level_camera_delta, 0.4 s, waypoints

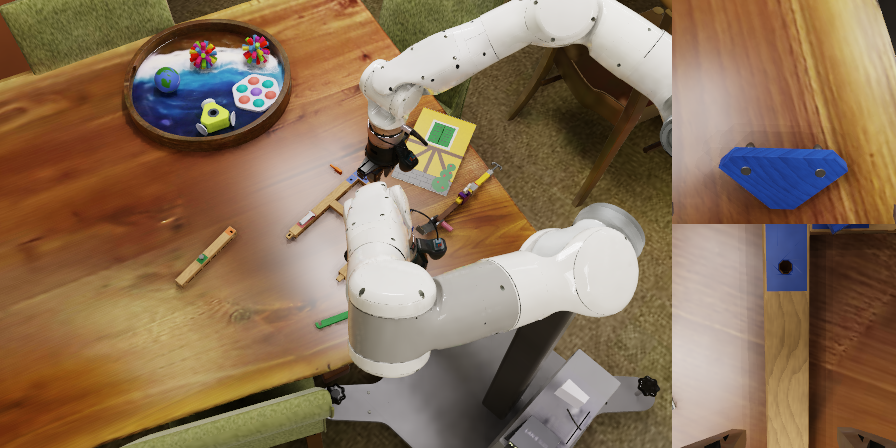R 99 1138 797, 0 100 1, -68 0 -73, 31. L 161 1135 539, 34 94 4, 12 -1 -99, 76. Camera 1204, 0 86 51, 100 0 0

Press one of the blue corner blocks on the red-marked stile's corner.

R500500500500500500501 L520542502500501500501
